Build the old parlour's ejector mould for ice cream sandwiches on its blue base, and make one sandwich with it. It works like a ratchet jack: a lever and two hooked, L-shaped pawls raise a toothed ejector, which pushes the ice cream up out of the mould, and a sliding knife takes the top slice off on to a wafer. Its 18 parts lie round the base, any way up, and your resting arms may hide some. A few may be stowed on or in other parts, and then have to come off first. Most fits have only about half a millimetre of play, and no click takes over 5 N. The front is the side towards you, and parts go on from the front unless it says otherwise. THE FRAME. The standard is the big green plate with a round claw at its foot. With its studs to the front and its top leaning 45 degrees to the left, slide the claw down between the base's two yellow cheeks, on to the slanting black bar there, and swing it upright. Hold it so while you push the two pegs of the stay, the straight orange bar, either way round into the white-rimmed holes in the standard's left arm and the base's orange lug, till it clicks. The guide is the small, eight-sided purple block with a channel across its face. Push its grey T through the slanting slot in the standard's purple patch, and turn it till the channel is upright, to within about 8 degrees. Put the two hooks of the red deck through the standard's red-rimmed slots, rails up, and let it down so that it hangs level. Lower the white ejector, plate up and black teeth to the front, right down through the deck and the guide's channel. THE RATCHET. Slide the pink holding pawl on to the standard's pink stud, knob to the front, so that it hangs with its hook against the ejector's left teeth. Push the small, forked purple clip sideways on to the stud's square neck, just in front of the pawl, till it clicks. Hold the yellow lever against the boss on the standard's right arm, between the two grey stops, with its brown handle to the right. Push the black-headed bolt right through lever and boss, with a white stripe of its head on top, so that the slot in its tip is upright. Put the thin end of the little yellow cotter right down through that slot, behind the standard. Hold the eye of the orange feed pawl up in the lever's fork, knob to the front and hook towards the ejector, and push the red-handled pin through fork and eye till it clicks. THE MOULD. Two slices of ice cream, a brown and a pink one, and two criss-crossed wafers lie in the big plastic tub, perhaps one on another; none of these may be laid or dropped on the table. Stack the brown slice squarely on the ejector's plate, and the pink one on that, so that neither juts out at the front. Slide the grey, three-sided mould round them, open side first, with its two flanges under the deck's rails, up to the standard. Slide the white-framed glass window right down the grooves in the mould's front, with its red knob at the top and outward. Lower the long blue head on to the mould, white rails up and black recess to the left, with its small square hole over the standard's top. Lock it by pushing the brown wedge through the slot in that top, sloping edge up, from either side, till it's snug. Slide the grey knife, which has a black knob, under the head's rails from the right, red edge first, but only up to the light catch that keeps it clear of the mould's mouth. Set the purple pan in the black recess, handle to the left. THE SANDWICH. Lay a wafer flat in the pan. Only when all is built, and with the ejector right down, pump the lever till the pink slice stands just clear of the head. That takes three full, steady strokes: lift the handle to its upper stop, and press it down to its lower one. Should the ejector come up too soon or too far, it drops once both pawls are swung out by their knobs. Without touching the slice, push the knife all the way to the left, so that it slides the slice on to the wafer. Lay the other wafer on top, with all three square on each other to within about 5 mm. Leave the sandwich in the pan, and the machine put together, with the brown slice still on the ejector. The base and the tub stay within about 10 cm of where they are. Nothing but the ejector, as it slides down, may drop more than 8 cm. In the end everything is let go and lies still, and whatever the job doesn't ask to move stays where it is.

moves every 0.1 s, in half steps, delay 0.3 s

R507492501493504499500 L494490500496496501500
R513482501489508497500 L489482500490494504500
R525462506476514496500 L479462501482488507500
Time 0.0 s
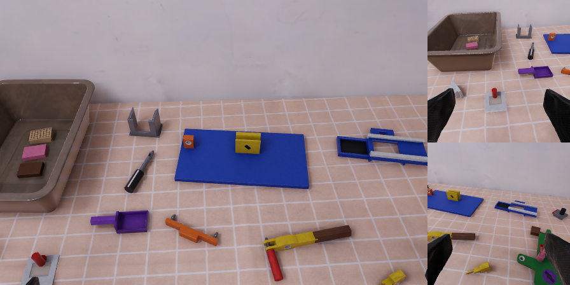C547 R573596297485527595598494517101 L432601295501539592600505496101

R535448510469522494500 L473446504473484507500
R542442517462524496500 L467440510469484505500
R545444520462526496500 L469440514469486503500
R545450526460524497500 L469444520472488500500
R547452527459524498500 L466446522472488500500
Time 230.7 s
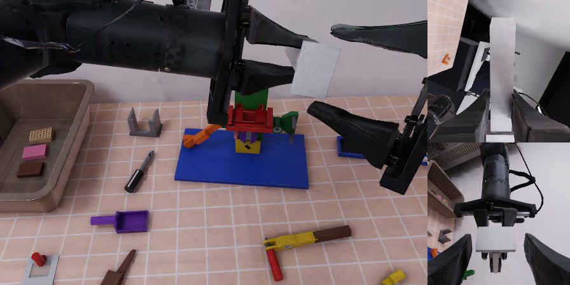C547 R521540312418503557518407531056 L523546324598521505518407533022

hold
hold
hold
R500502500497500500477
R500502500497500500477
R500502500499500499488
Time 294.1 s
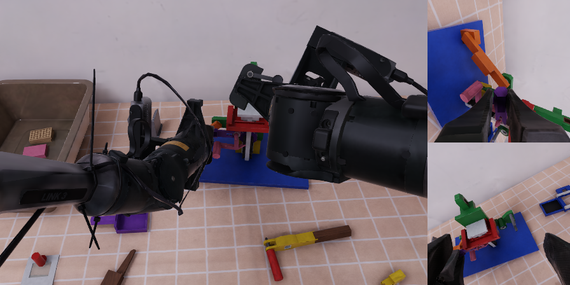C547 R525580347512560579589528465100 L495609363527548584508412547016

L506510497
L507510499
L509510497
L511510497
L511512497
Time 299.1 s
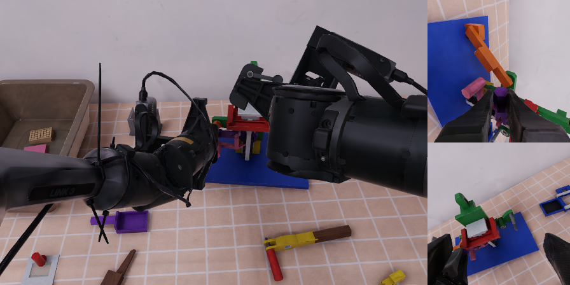C547 R525580347512560579589528465100 L497610363526552582506415552016

hold
L500500500
L504500499
L507500499
L509500497500502500490
L510500496
L513500496
L514500494
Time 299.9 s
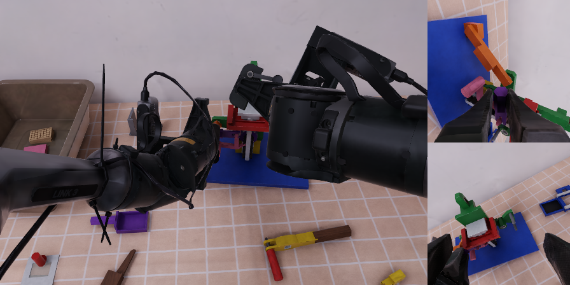C547 R525580347512560579589528465100 L497610363525551582506414551016

L517500494499506501490
L517500494
L517500494
L516502493
L513502493
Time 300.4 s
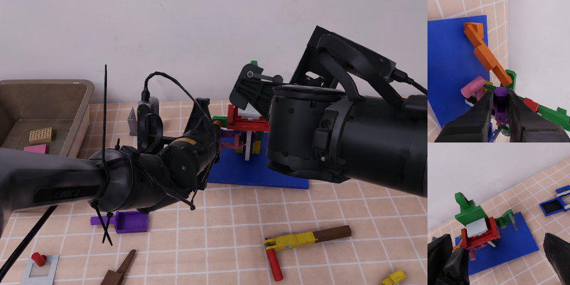C547 R525580347512560579589528465100 L497610363525551582506414551016

L510502496
L510502496
L507500496
L504500496
L504500496
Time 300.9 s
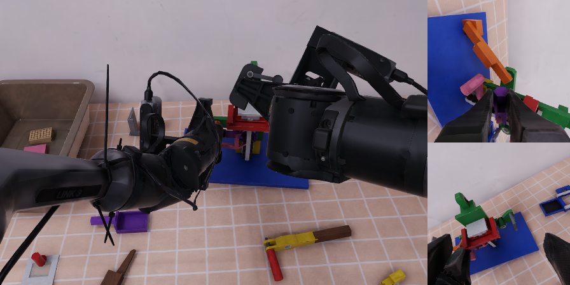C547 R525580347512560579589528465100 L499610363526551582507414551016

L504502496
L503500497
L503500497
L503502497
L501500499500500500490
L497498500
L497498500500498500514
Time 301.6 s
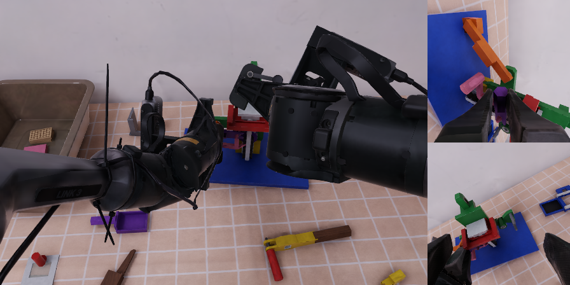C547 R525580347512560579589528465100 L499610363526551582507415551016

L497498500500498500508
hold
L490496507
L486494508
L489494508
L490494507
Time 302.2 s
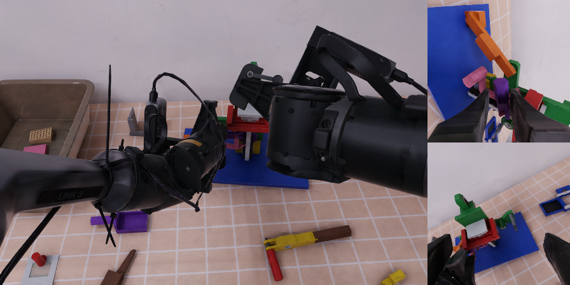C547 R525580347512560579589528465100 L500611362528552580508415552024

L491496506
L494496506
L492494497
L492490489
L482484470501502504500
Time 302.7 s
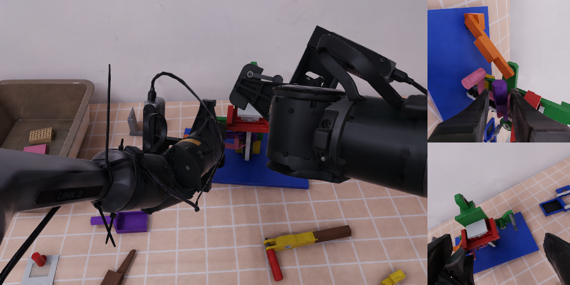C547 R525580347512560579589528465100 L500610362527552581508415552024

L475482452503502511500
L465494459510506527500
L462504473515510541500
L462518496521516555500
L463524508525518562500
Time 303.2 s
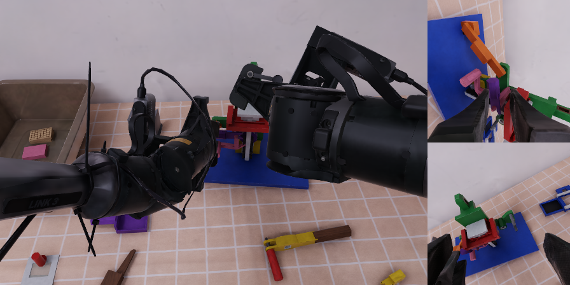C547 R525580347512560579589528465100 L496605359525550583510413549024

L472526514528522568500
L474534514526524572500
L480536511525526574477
L486536508524526572477
L494536506524528575492
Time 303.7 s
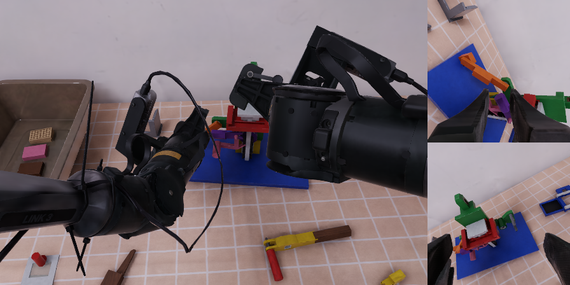C547 R525580347512560579589528465100 L490606359517543589545417531024

L499536501524528575500
L504536499524528575500
L507536496524528572500
L514538492522530571500
L520538489521530567500
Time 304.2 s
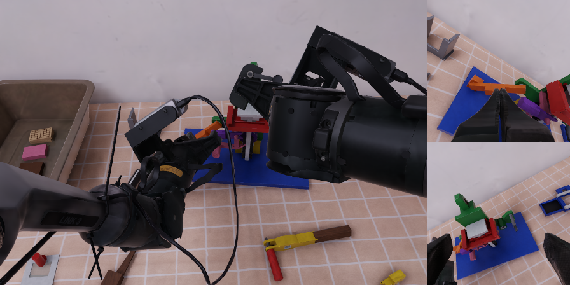C547 R525580347512560579589528465100 L487611362515534593584446506000

L525538494517526557500
L530538502514522548500
L527534519508516531500
L525526534504510518500
L520516526501506507500
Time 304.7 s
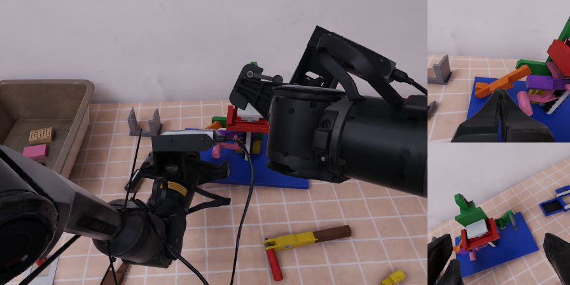C547 R525580347512560579589528465100 L489616362518527595598489484000

L507516513
L501520501
L501520499494502503500
L501518499494502503500
L501518499
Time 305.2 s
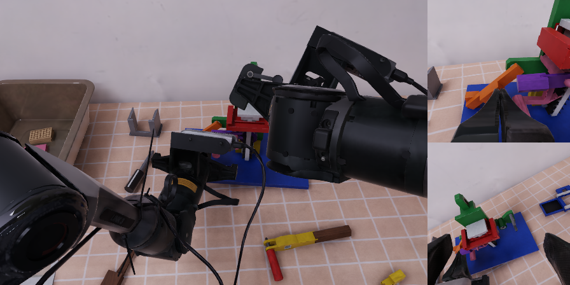C547 R525580347512560579589528465100 L493618366521524595598500479000

L501516499
L501510499
hold
hold
hold
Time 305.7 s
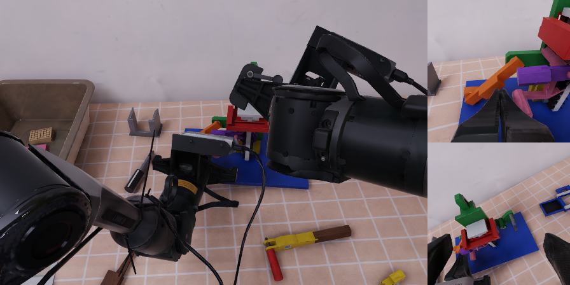C547 R525580347512560579589528465100 L493620366521526594598500478000

hold
L499498501
L496496504
L496494504
L496494507
L499492507
L501492507
L501492507
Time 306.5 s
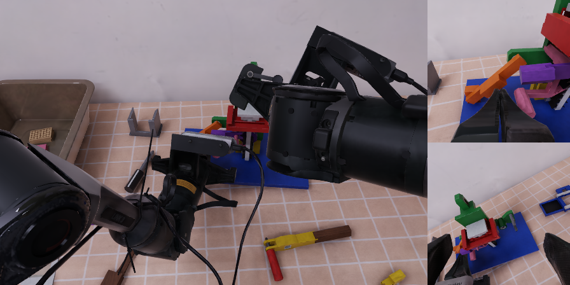C547 R525580347512560579589528465100 L493620367521527594598501478000

L501494507
L500494508
L500496508
L501496510
L500496511
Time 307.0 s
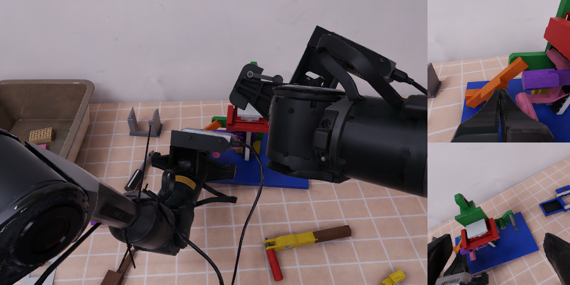C547 R525580347512560579589528465100 L493620368521527594598500478000

L500500500
L500500500
hold
hold
hold
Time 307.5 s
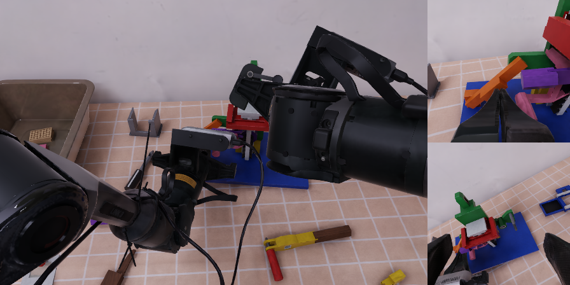C547 R525580347512560579589528465100 L493620368521527594597500478000

hold
L500500492
L500500483
L497494455501502499500
L495488429
L509478424501510496500
L520472432501516493500
L540472452500526492500
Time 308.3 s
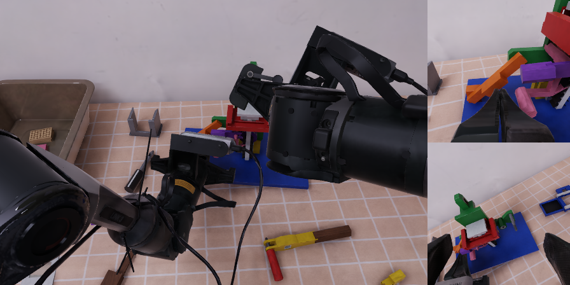C547 R525580347512560579589528465100 L492620365522527594597502477000

L558476462500534492500
L571480466499540493531
L574486464497544494531
L574492458494548497521
L575494451494552500500
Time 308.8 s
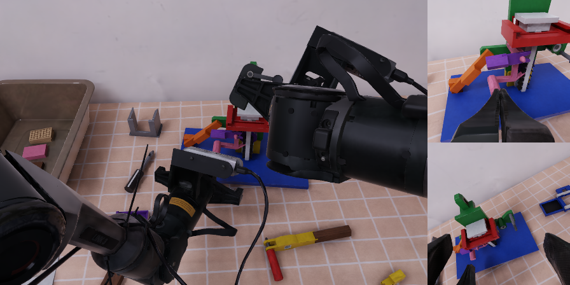C547 R525580347512560579589528465100 L500616354537525590593499462005

L577498435493560504500
L578500423490566507500
L566508413490570513500
L554516407490568518500
L532522410491562523500
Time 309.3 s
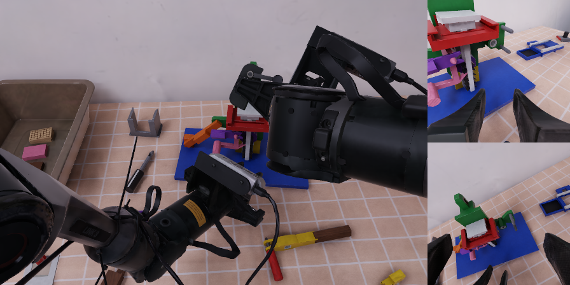C547 R525580347512560579589528465100 L515617345566528569573497431031

L516526417493556527500
L498530426494550528500
L488532436497544528500
L486520460498528518500
L490506482500512511500
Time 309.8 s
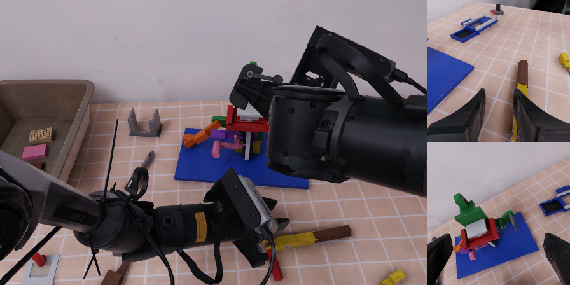C547 R525580347512560579589528465100 L524621326585542531534498406031

L496496499
L499492504
L499492504
L499492504
L500494503
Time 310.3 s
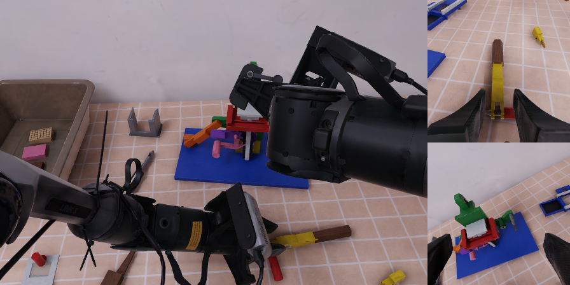C547 R525580347512560579589528465100 L522625319584551516518500402031

hold
hold
hold
hold
L514508503
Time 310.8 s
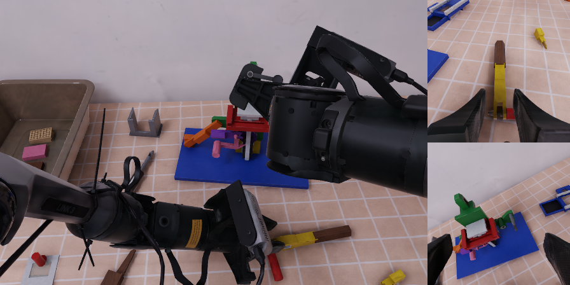C547 R525580347512560579589528465100 L522625320584552517519500402031

L527516504
L535522507
L535526504
L528526506
L523522503
L514518503
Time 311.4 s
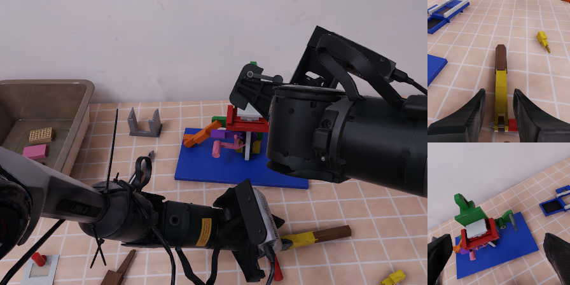C547 R525580347512560579589528465100 L526626321584551517520500402031

L513516501
L513516501
L516518502
L516518502
L513518501
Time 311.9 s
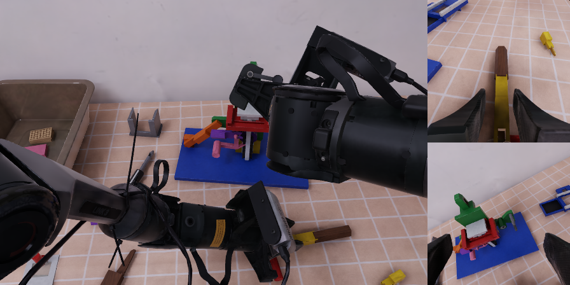C547 R525580347512560579589528465100 L530628322584551517520500402031

L506514500
L503512500
L501510499
L501510499
L501510499500500500477
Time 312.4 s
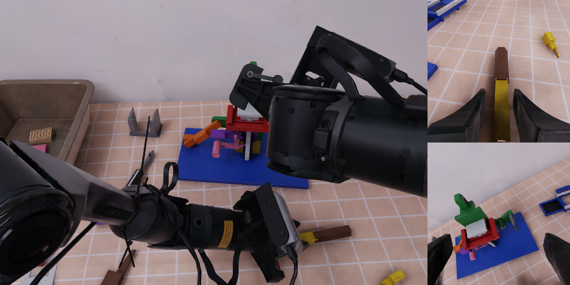C547 R525580347512560579589528465100 L532629323584551517520500402031

L501510499500500500477
L501506499500500500489
L500506497499500499493
L500506497499502499493
L500506497500502500493
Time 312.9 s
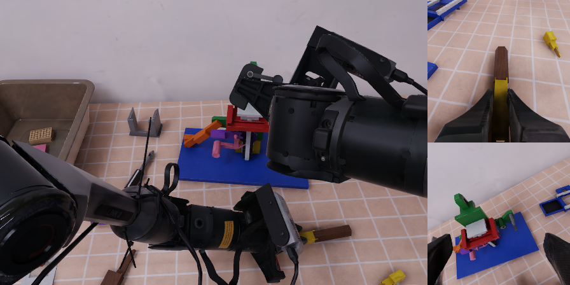C547 R525580347512560579589528465100 L533630323584551518520500402016

L497506497
L496506499
L496504499
L497504497
L497504497
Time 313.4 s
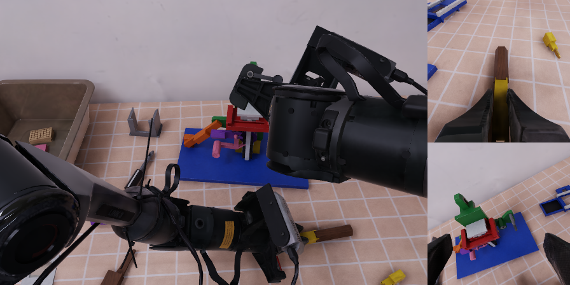C547 R525580347512560579589528465100 L533630323585550517520500402016

L497504497
L497504497
L499504496
L500504497
L499504499
L499504499
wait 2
R516512496489504503460 L499486499
R530526493479508507460 L499470499
R550542482457512520460 L499444499
R561552473442516529463 L499418501
R545542466440510542476 L503422506
R527530462443506551491 L508434509501496493490
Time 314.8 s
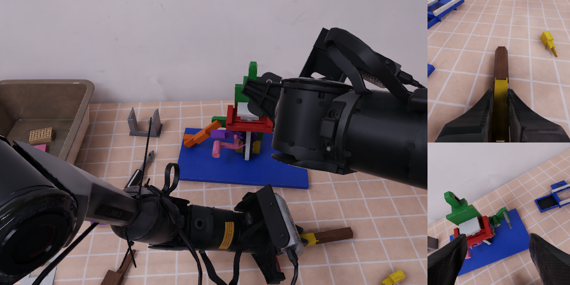C547 R528583346514566574588527460061 L533630322584552516518500402016

R502504467453498561500 L504428524509492489490
R483480474464496569500 L498414538514488486490
R470448490481492575500 L484368558524478482490
R465424501492490578500 L470330578531468478490
R467390521509490581500 L454308582538464476490
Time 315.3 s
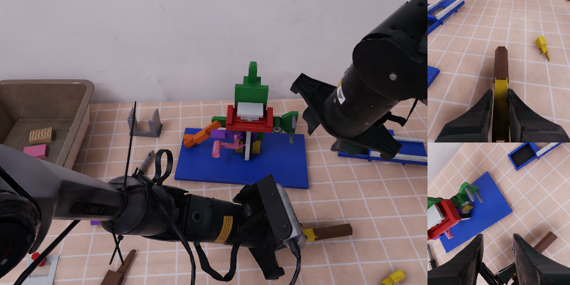C547 R538589340494591541574532441030 L531623321582555516519500402016

R472364534522492582500 L444300580540462475490
R480398525519496557500 L435304570540466475490
R486440514513496530500 L430306563541468476490
R491476506506498511500 L452356542530478482490
R497490503 L474406522517488486490
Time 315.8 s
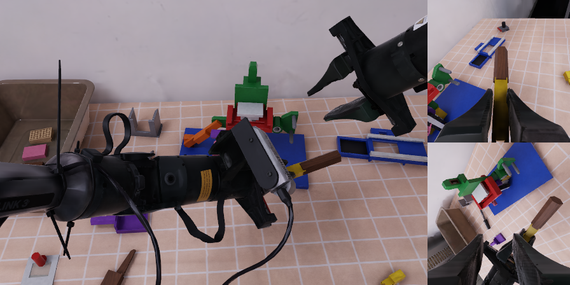C547 R533573342447576538551564443030 L524597334581541541538518409016

R497492503 L491442511509494489490
R497492503 L497452508507496490490
R497494503 L499452507507496490490
R499496501 L499450507507498490490
L499456507506498492490
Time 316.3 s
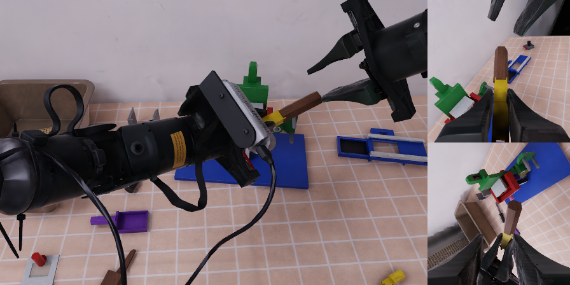C547 R532568343441570540546570445030 L517582340578532554547527416016

L499466504504498493490
L501480501
L501492499
hold
hold
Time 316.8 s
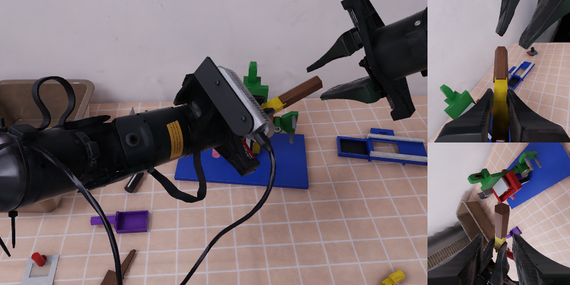C547 R532568343440569540545571446030 L516576341578527556549528418016

hold
R490510507
R482522515
R474530520503502500500
R473536521
R474538517
R479536513
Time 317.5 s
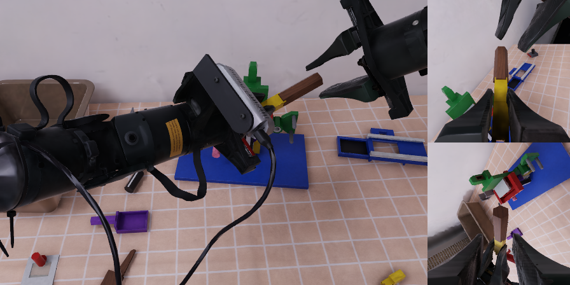C547 R531568344440569541545572446030 L516575341578527556550528418016

R486530508
R487528507
R487532507
R486534508
R484536510 L504498496
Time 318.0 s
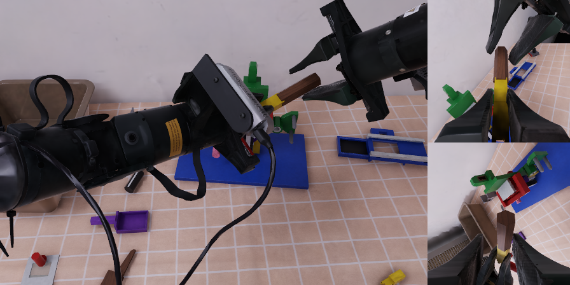C547 R527571347440568543544573448030 L516576342577528557551527418016

R486536508 L506496494
R489534506 L507496493
R491528503 L506498494
R494522500 L499504501
R494518500 L496506504
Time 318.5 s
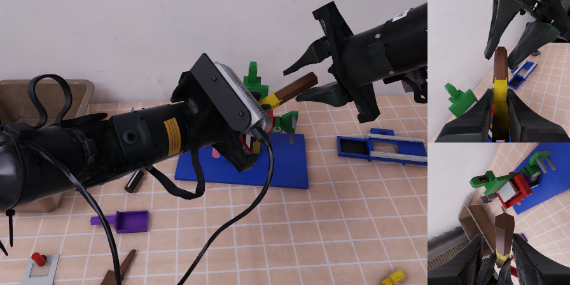C547 R526573349440567543544573448030 L516575342578527557551527418016

R496516499496500499479 L496506504
R499510499499500499479 L496506504
R500504500499500499490 L496506504
R500502500500500500492 L497506503
R500502500500500500492 L497506503
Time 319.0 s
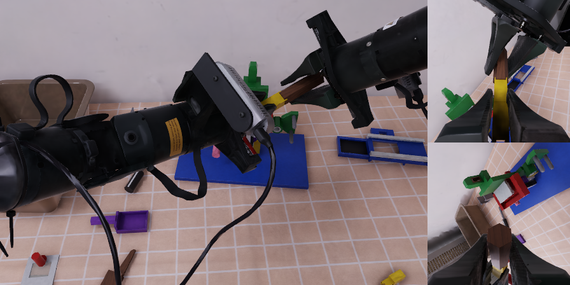C547 R525576349440568542545572447019 L516575341579526556550527418016

R500502500500500500492 L499504501
L499504501
L499504501
hold
hold
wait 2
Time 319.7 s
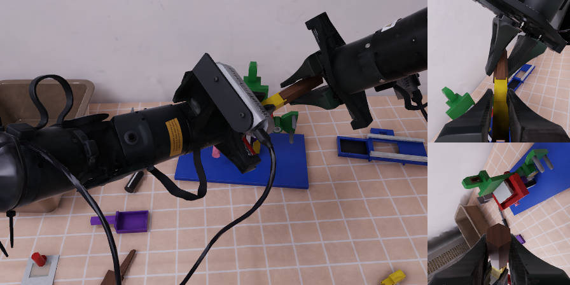C547 R525576349440569542545572446018 L516575341578526556550527418016

L499502501500500500514
L500500500500500500510
L500500500500500500506
R499496501
R499494501 L496498496
R500494500 L490498493
R501494501 L473492481
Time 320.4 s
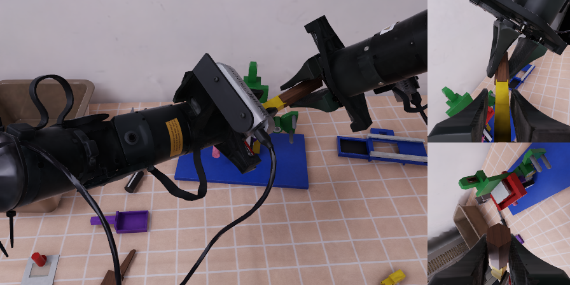C547 R525577349441569541545571446018 L516575341578526556550527418025

R499494501 L459492470
R499494501 L445492461
R499494501 L441490454
R497516503494504508490 L459494464
R494536506489506514490 L479500479
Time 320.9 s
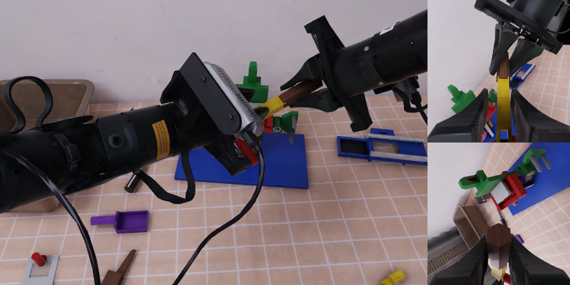C547 R525577349441569541545571446018 L512573339578526557550528418025

R496576510477514525490 L482510507494494500500
R504610516467522532490 L473518530494484500500
R515618518466530531490 L442536563491466506500
R523610517469532528490 L413552591487450510500
R528594514474532522490 L391574600479442515509
